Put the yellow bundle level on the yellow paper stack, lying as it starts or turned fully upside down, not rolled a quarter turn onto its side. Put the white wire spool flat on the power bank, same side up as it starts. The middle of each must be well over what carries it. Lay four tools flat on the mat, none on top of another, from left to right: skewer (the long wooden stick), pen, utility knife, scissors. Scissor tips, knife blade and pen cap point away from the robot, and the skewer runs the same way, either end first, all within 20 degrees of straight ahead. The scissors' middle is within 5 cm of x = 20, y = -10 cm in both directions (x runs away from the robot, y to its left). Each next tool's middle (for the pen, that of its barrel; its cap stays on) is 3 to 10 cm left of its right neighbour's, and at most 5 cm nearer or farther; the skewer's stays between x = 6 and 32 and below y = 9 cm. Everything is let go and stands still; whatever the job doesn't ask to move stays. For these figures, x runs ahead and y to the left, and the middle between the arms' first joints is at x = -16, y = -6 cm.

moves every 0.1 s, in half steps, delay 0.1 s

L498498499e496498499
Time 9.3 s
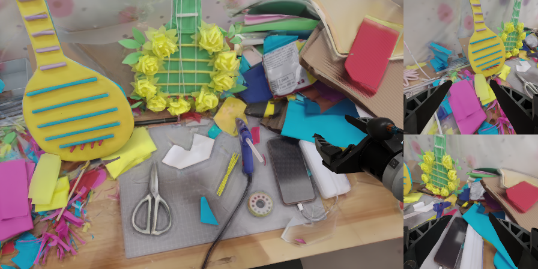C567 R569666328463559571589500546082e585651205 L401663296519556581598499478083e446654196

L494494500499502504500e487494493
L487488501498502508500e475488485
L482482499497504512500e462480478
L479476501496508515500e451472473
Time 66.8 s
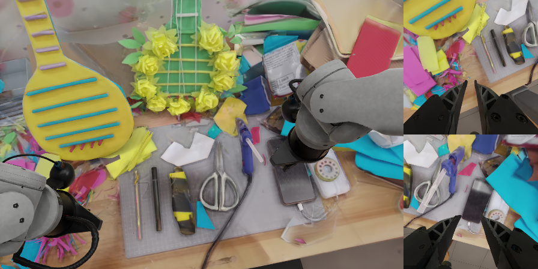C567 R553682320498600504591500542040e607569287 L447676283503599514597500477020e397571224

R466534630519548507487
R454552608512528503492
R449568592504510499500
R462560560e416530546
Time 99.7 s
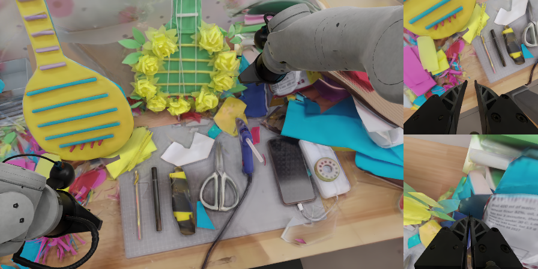C567 R539699373486596524591503541000e566578305 L447676283503599514597500477020e397571224

R522506504
R522506504
R520506503
R520506503
R522506504
R512504501
R502500499
R501492496
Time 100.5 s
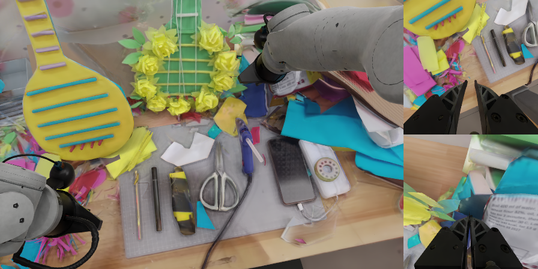C567 R539699373487596524591502540000e566577305 L447676283503599514597500477020e397571224

R498486491
R494490482
R495496472
R493506465
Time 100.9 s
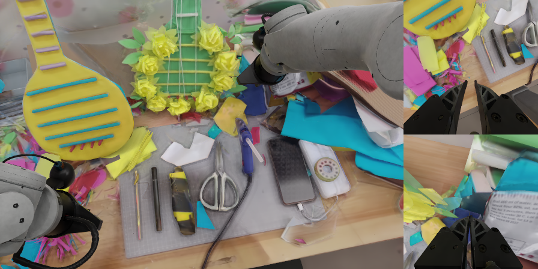C567 R538697370489596525592500540000e566575304 L447676283503599514597500477020e397571224

R490512466
R495510480e490492499
R498502491e490494499
hold
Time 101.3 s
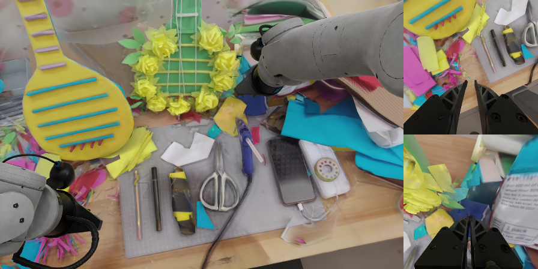C567 R537699365489596525592500540000e565573304 L447676283503599514597500477020e397571224

hold
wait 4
R496508499
R492516498
R495518497
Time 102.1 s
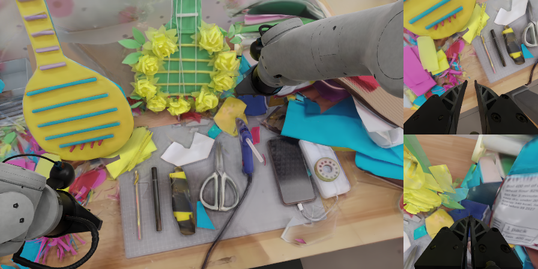C567 R537699365489596525592500540000e565573304 L447676283503599514597500477020e397571224

R494514498
R498510499
R499512498
R506510500
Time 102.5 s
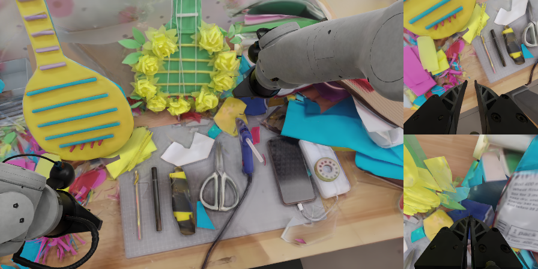C567 R536701365489596525592500540000e564575304 L447676283503599514597500477020e397571224

R513506499
R518506501e496498499
R524504502e496498499
R530504504
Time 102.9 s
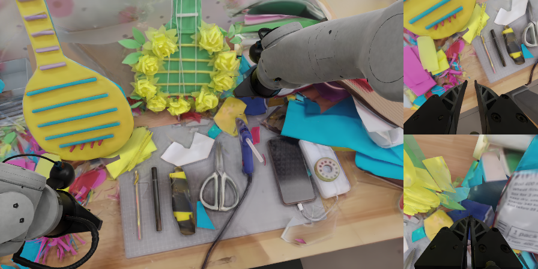C567 R536701365487596524591502541000e564575304 L447676283503599514597500477020e397571224

R534504505
R536504505
R537504508
R532504510
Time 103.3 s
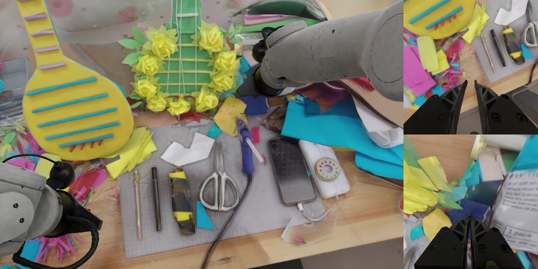C567 R538701366486596524591503541000e564574304 L447676283503599514597500477020e397571224

R527502515
R521502516
R520502520
R517502523
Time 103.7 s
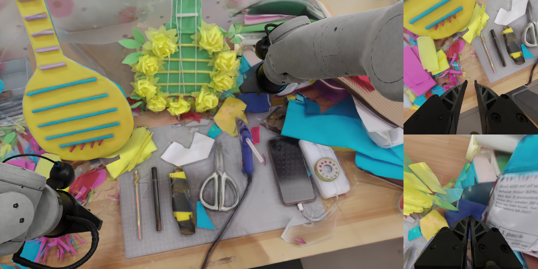C567 R539700367487596523591503541000e564575304 L447676283503599514597500477020e397571224

R515500522
R514500524
R512500524
R513502520e487506501
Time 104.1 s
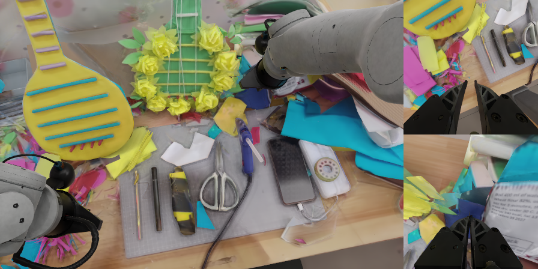C567 R539700369487597523591503541000e563576304 L447676283503599514597500477020e397571224

R512504516505502497500e489504501
R516504510
R514504510
R514504510
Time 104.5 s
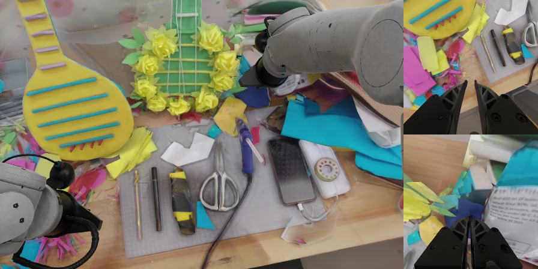C567 R539699370487596523592503540000e562576304 L447676283503599514597500477020e397571224

R514504510
R514504510
R514504510
R514504510
R514504510
R514504510
R514504510
R514504510
R514504516
R515502521
R515502522
R516500527
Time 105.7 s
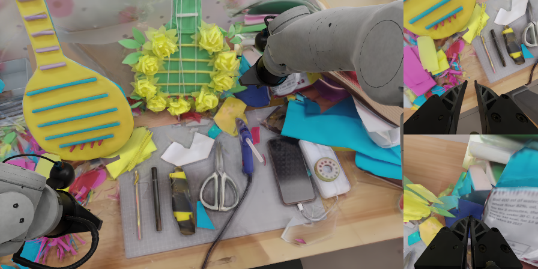C567 R539699371487597523592503540000e562576304 L447676283503599514597500477020e397571224

R516500527
R515500529505500497500
R515500529507500496500
R516500527507502496500
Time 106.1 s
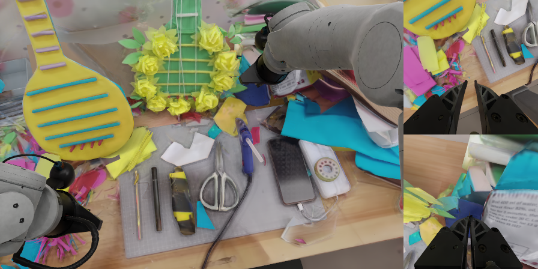C567 R539699371487597521591504540000e562577305 L447676283503599514597500477020e397571224

R516500527507502496500
R516500527507502498500
R516500527507502498500
R516500527507502496500
R516500527507502496500
R516500527507500498500
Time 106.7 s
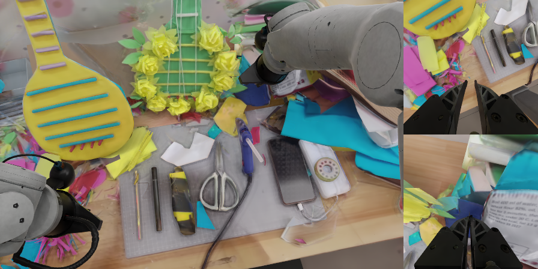C567 R539699371487597521592503540000e562577305 L447676283503599514597500477020e397571224

R516502527507500498500
R516500527507502498500
R516500527507502496500
R516500527507502496500
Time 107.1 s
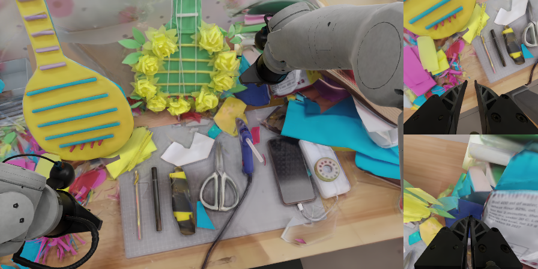C567 R539699371487597521591503541000e562577305 L447676283503599514597500477020e397571224

R516500527507502496500
R516502527507502498500
R516502527507502498500
R513502520507502496500
R511504513507502496500
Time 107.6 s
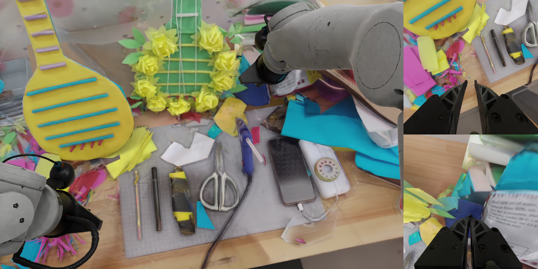C567 R539699371487597521591503540000e562577305 L447676283503599514597500477020e397571224

R508504510507500498500
R507504506
R505502505
R503500505
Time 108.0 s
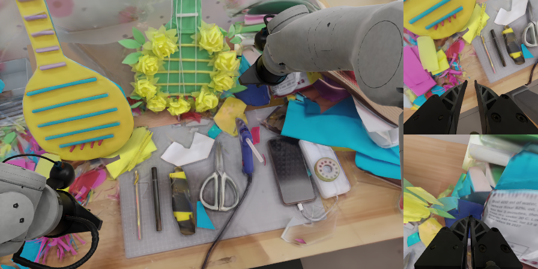C567 R539699371488596523591502540000e562576304 L447676283503599514597500477020e397571224

R503498505
R502496507
R502496507
R502496507
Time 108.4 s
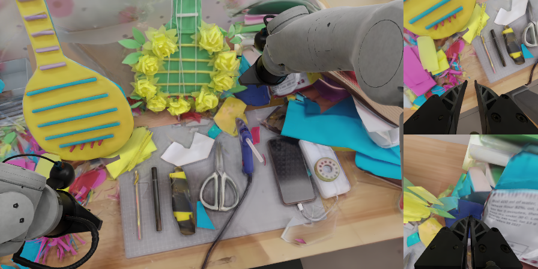C567 R539699371488596524592502540000e562576304 L447676283503599514597500477020e397571224

R502494507
R502492507
R501494502
hold
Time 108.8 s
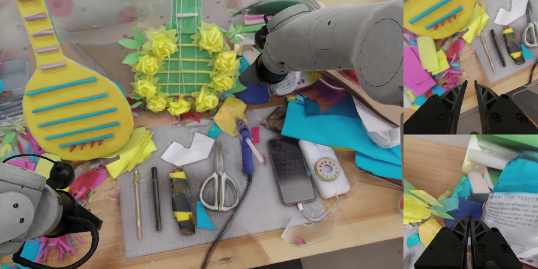C567 R539698372488596525592501540000e562575304 L447676283503599514597500477020e397571224

R500498500
R500496500
R500494500
R500496500
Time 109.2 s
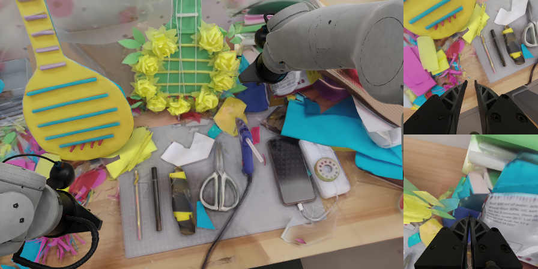C567 R539697372488596525592501540000e562575304 L447676283503599514597500477020e397571224

R501494498
R501494498
R502496501
hold
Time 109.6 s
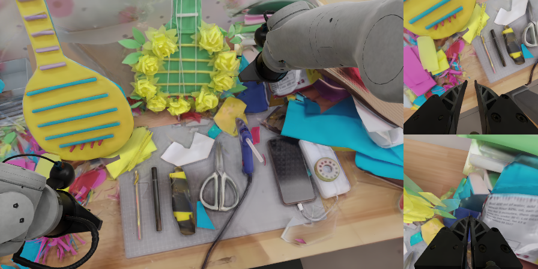C567 R539696372488596525592501540000e562574304 L447676283503599514597500477020e397571224

hold
hold
hold
hold
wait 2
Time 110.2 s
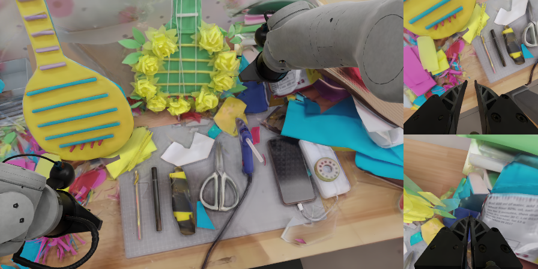C567 R539696372488596525592501540000e562573304 L447676283503599514597500477020e397571224

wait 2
R496496483
R494492466
R498492429492518498500
R504494404483534494500
R500496419485526496500
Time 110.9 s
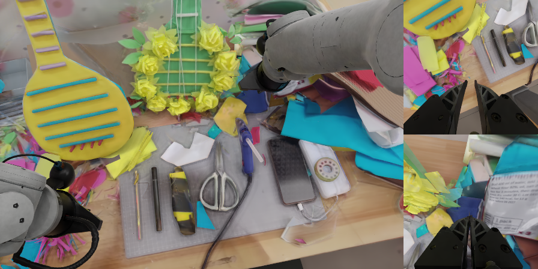C567 R540695362493597522595500531000e563568303 L447676283503599514597500477020e397571224

R498496446490518497500e538490495
R499498473496510499500e537502499
R490500489
R494500498
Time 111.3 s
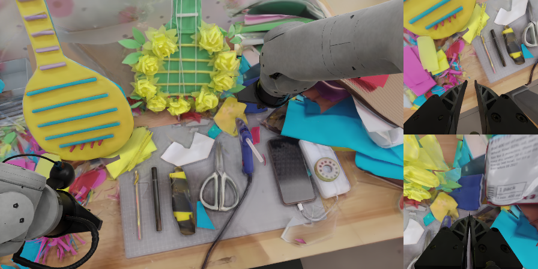C567 R541694353497598517598500519000e568565302 L447676283503599514597500477020e397571224

hold
hold
R504484493
R510470486
R530444464500500500514
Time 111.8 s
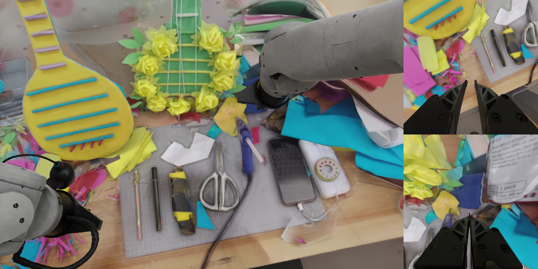C567 R541693351496599517598500520000e570563300 L447676283503599514597500477020e397571224

R548428444500500500510e586438456
R564438420500500500528e607444445
R563456399498500501521
R562472388494500498518
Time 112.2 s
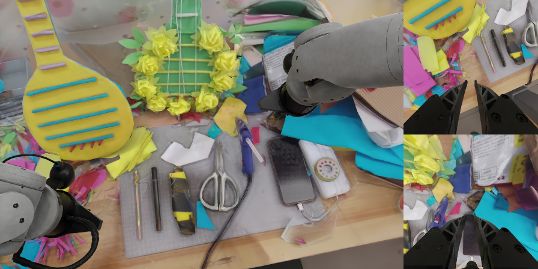C567 R551681339497599517598500520025e584552292 L447676283503599514597500477020e397571224

R557478391494500498508
R539484419496500501506e556480452
R524490446e542492465
R510494476
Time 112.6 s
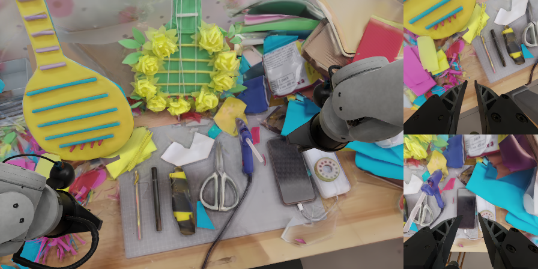C567 R561677320497599514598500520038e596545282 L447676283503599514597500477020e397571224

R504498493
hold
hold
hold
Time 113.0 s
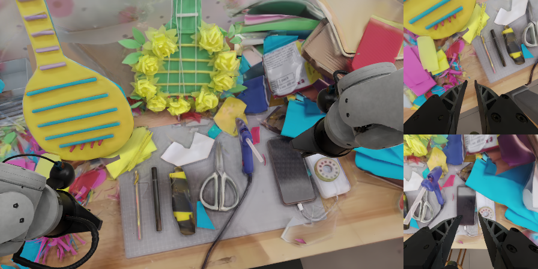C567 R562676318496599513598501520039e598545280 L447676283503599514597500477020e397571224

hold
hold
hold
hold
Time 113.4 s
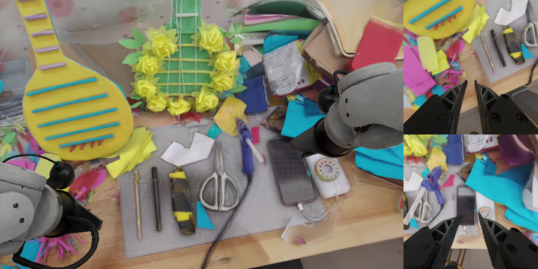C567 R562676318497599513598501520039e598545280 L447676283503599514597500477020e397571224

hold
hold
hold
hold
